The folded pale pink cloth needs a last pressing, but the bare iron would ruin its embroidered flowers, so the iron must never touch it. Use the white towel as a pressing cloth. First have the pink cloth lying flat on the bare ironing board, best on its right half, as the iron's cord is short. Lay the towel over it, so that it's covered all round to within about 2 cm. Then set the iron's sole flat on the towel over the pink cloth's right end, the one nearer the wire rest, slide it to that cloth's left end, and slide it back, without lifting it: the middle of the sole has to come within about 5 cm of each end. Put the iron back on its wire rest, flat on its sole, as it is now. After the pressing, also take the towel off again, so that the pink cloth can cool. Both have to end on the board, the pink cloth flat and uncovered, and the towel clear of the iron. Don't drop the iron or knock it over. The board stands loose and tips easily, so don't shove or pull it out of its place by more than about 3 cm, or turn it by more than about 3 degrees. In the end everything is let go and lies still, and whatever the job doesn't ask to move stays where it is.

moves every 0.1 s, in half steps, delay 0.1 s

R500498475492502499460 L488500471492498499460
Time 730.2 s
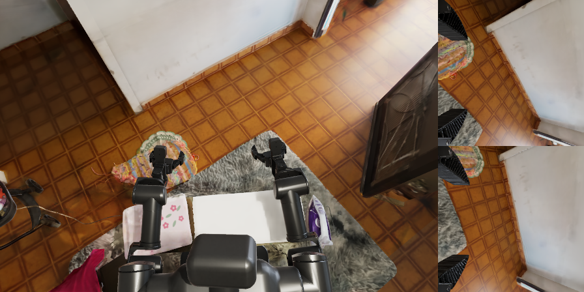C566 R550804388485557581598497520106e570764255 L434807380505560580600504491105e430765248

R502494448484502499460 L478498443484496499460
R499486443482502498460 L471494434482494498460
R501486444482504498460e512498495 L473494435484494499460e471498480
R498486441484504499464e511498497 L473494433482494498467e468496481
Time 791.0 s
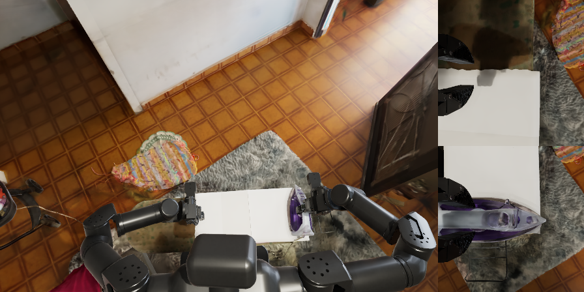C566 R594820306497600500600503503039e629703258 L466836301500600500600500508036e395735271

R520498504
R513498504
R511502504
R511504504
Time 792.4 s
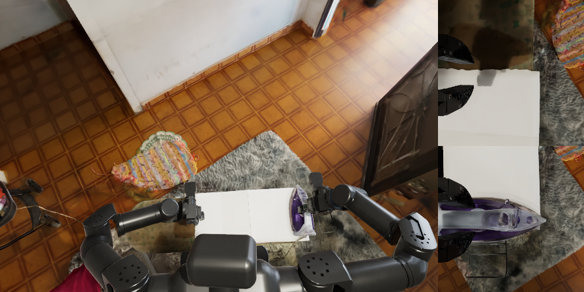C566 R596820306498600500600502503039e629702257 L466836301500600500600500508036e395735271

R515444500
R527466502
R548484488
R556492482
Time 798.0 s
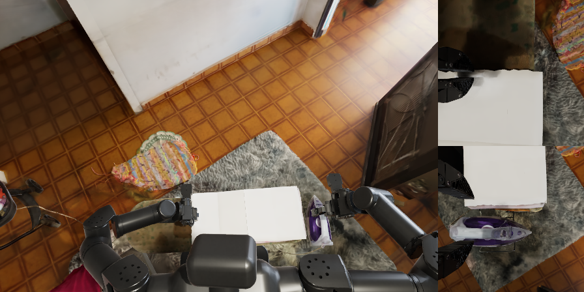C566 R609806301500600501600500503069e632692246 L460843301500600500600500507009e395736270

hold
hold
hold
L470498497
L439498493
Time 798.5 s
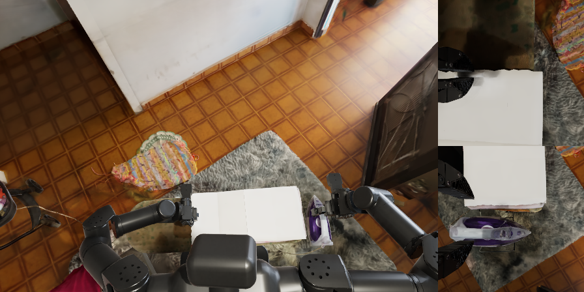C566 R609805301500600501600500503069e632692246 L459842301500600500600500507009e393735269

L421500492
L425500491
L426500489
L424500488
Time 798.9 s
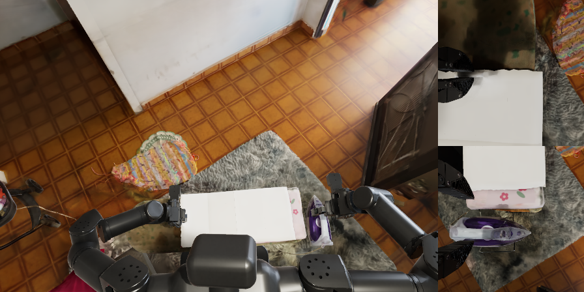C566 R609805301500600501600500503069e632692246 L445842299500600500600500507009e386730264

L426498489
L426498489500498500492
L426500489
L424500488
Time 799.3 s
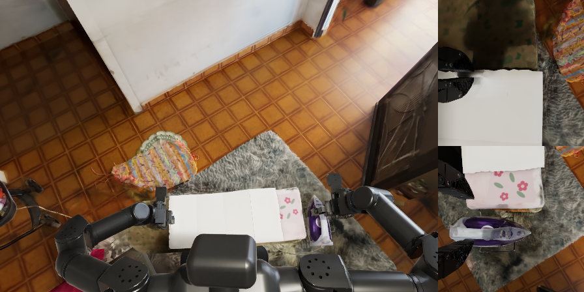C566 R609805301500600501600500503069e632692246 L431842297501600501600499508009e380724259

L423500490
L421500490e482484469
L421500490e484484470
L422502488499496502492
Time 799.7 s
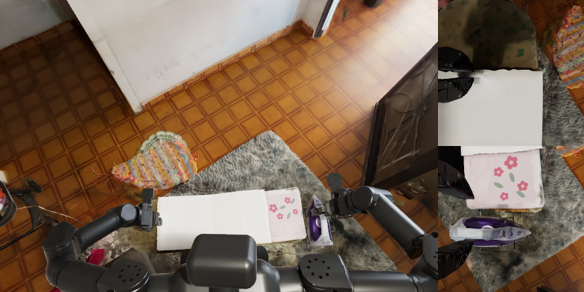C566 R609805301500600501600500503069e632692246 L416842295501600501600499508009e376719253

L423500490
L421500490
L421500492
L421500490
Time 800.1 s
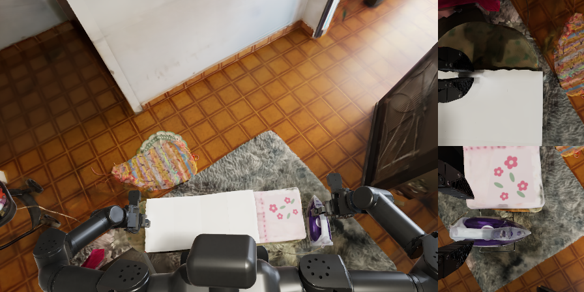C566 R609805301500600501600500503069e632692246 L401842293501600501600499509009e374715249

L421502490
L422506488
L428506490
L452504491
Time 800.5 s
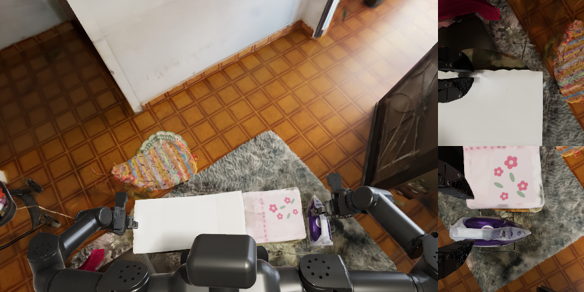C566 R609805301500600501600500503069e632692246 L387842292500600501600499509009e372712247

L462510494
L468516496
L466516495
L475514494
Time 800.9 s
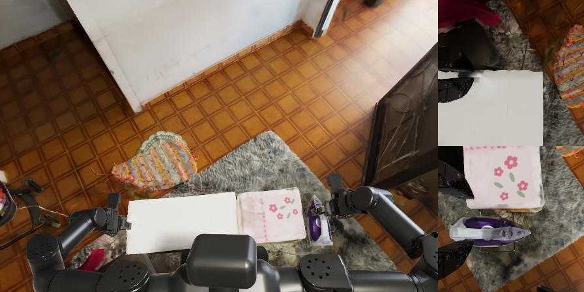C566 R609805301500600501600500503069e632692246 L379844291500600501600500509009e372712247

L479512493
L481510494
L485510495
L484510497
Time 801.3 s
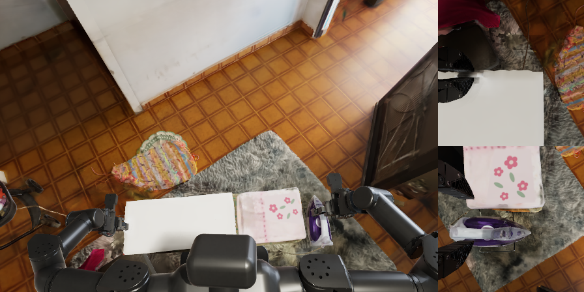C566 R609805301500600501600500503069e632692246 L375846291500600501600500509009e373713247

L485510495
L485508495
L491506495
L497504497
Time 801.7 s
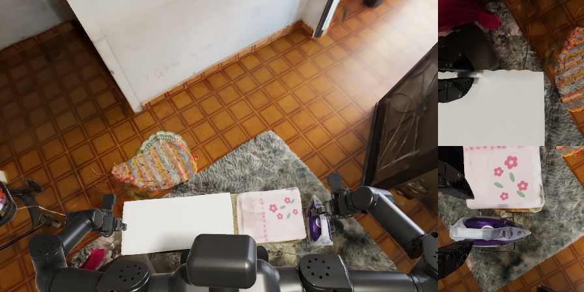C566 R609805301500600501600500503069e632692246 L373847290500600501600500509009e373714248

hold
hold
L499502497500500500516
L499500497500500500516
L499500497500500500514
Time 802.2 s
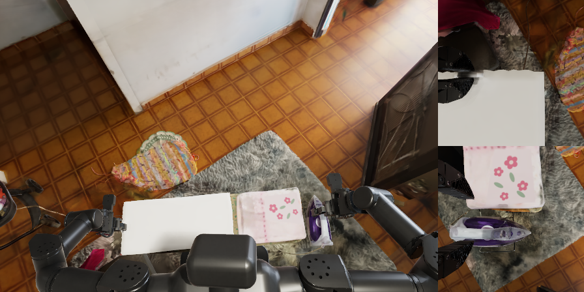C566 R609805301500600501600500503069e632692246 L373848290500600501600500509015e373714248

L500500500500500500506
hold
hold
hold
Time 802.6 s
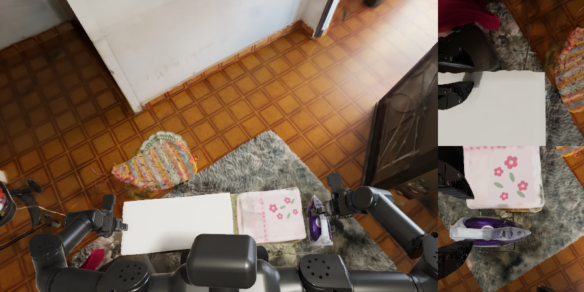C566 R609805301500600501600500503069e632692246 L373848290500600501600500509024e373713247

hold
L502456501
L504412501
L509388511502500501536
L523390514503502499536
L527392513503502499528
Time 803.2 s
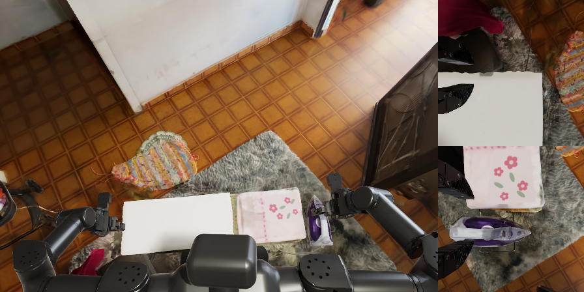C566 R609805301500600501600500503069e632692246 L374831289499600499600501509041e370705241

L524390510503500499511
L518434510
L505476510
L503498503
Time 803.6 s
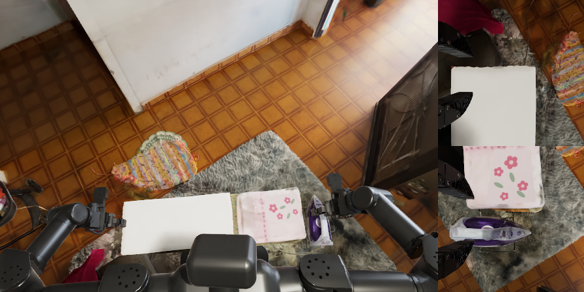C566 R609805301500600501600500503069e632692246 L377815290500600500600500510060e368697235

hold
hold
hold
hold
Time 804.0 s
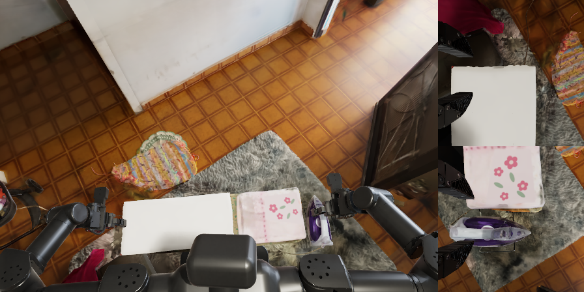C566 R609805301500600501600500503069e632692246 L377815290500600500600500509060e368697235

hold
hold
hold
hold
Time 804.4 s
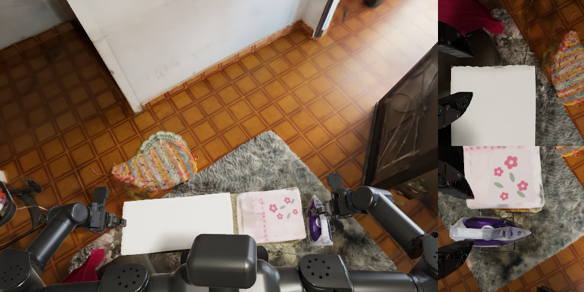C566 R609805301500600501600500503069e632692246 L378815290500600500600500509060e368697235

hold
hold
hold
hold
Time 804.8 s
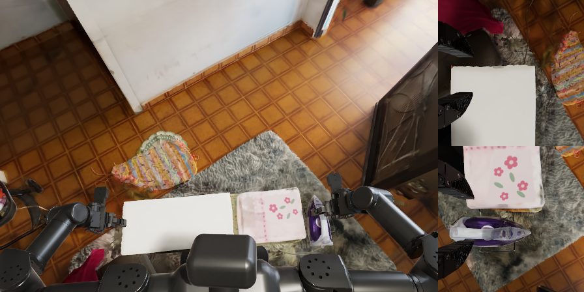C566 R609805301500600501600500503069e632692246 L378815290500600500600500509060e368697236

done
